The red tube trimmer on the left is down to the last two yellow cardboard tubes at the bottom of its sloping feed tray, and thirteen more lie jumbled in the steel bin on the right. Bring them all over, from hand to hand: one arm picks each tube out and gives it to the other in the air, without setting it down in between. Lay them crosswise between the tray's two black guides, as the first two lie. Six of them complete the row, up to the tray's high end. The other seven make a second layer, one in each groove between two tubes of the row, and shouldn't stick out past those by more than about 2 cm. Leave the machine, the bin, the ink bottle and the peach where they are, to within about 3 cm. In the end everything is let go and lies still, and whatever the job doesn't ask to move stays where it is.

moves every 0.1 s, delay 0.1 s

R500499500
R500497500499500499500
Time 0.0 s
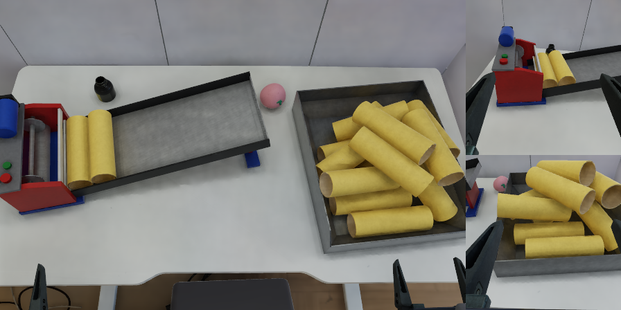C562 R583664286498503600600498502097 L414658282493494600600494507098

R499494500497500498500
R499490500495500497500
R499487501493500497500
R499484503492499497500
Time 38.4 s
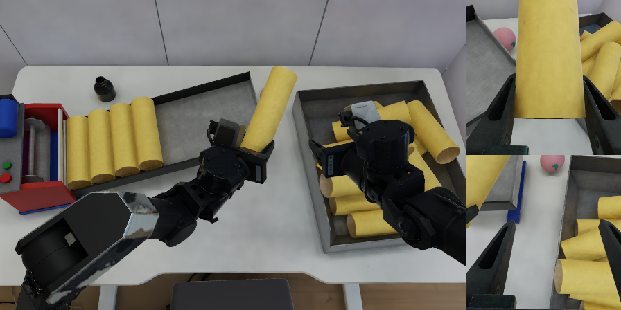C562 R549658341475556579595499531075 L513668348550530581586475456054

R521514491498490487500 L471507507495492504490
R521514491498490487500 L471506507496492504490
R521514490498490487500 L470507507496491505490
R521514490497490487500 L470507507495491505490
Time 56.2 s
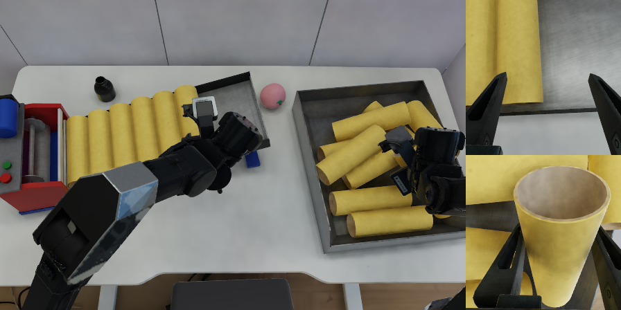C562 R603691346530575559578445531054 L490678356492562578599495514077

R482472511502500503490 L515490493503504498500
R477471509500502506490 L515490493503505499500
R474465512501501506490 L517489491503506499500
R474464513502502506490 L518488491503505498500
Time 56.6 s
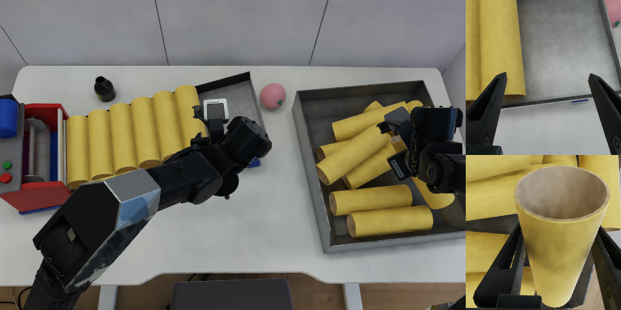C562 R596679349526578557583452527054 L497674354498559580600494506077

R472467511501502507490 L519489491503505498500
R471468511500502507490 L519490491503505499500
R468469511500502507490 L520489491503506499500
R466472511500502508490 L522489490503506498500
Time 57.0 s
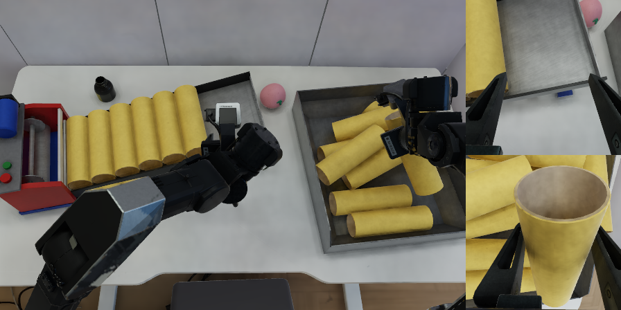C562 R589668352523580555589460522054 L502672351503557582600493501077

R471478509500501507490 L518490491503505498500
R469481509500502508490 L521490490503506498500
R465483509499504511490 L524488489503507498500
R459485512499503511490 L528487487504507498500
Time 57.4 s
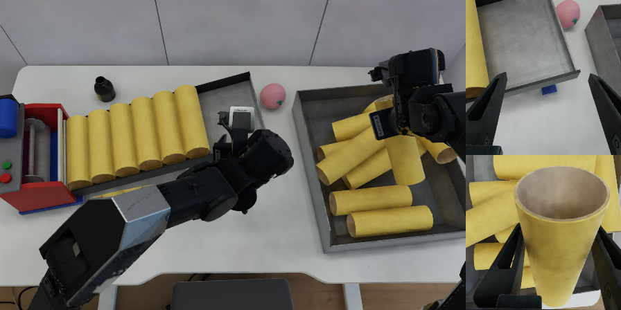C562 R578659355516584552595473513054 L511668348511554584599492492077

R458487512499503511490 L528487487504507498500
R458492511499503512490 L528488487504508498500
R460494510499504511490 L527489487504508498500
R465497508499504511490 L525490488503508498500
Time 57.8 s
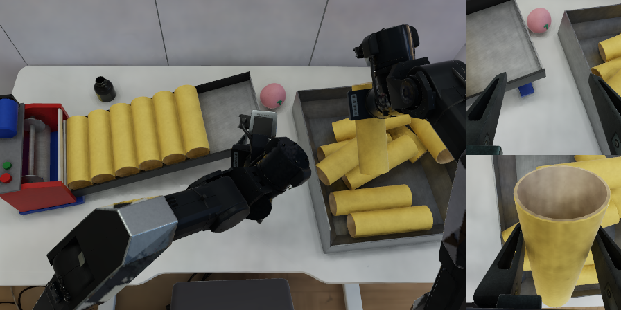C562 R565655359507587549599490504054 L521662343521549585598490482077

R468499507499503512490 L523491489503508498500
R474501505499504511490 L519492491504507498500
R477501504499504511490 L517494492504507498500
R479501502498504512490 L514495493503507499500
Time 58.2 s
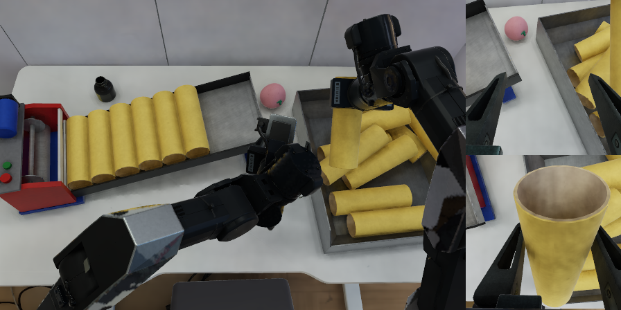C562 R557655361498588548600504496054 L528659341529544585596489473077

R482500501499505512490 L510497494503507499500
R485501501499505511490 L508497494503508499500
R487501501499505511490 L507499494503508499500
R488501501499505511490 L506496495504507498500
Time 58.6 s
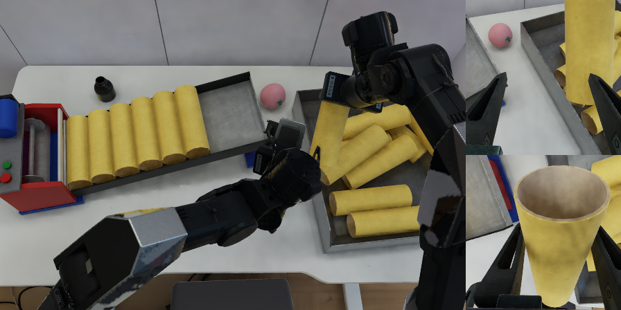C562 R552656362488588546597521486054 L532659339538540583592490462077

R490501501499505511490 L506496496504506498500
R491501501499504509490 L505497496502505499500
R493499501500502506490 L505497496501503499500
R496498500 L503496498
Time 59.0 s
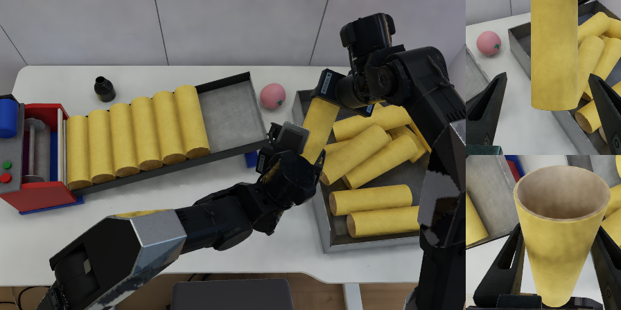C562 R547657363478587545592534479054 L534658338545536581589490455077

R498498499 L502497498
R499498499 L502498498
R499497500 L502498498
R499497500 L502498498
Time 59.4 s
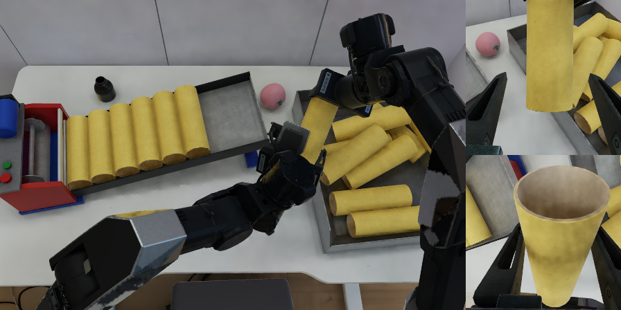C562 R547657363478587545592534479054 L535658338546536581589490455077

R499498499 L501499498
L501500498
L501499499
L501498499
hold
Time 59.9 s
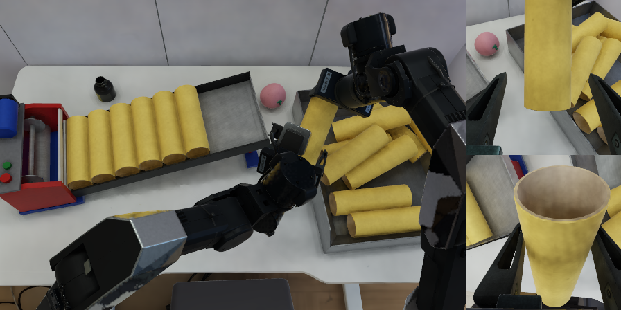C562 R547656362477586545591535479054 L535658338546536581588490454077

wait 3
L503503505
L507507509
L508510513501500499500
L508517515
L506516515
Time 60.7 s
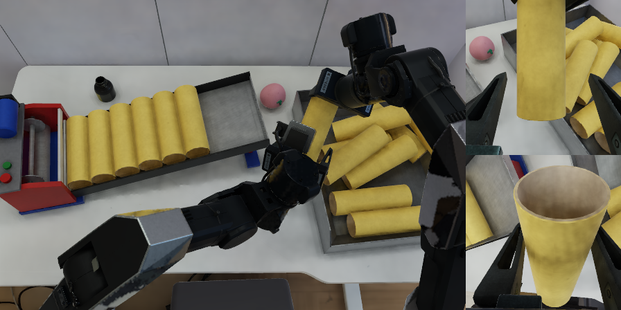C562 R547656362477586545591535480054 L538659340547534581588489453077

L506513514
L505510511500499500492
L503508510500499500492
L502505506500499500468
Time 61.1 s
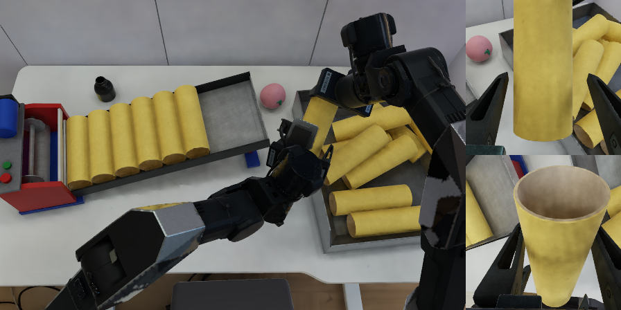C562 R547656362477586545591535480054 L540663344547534581588489453072

L500503505500499500472
L501502502500500500484
L501501501500500500488
L501501501500500500488
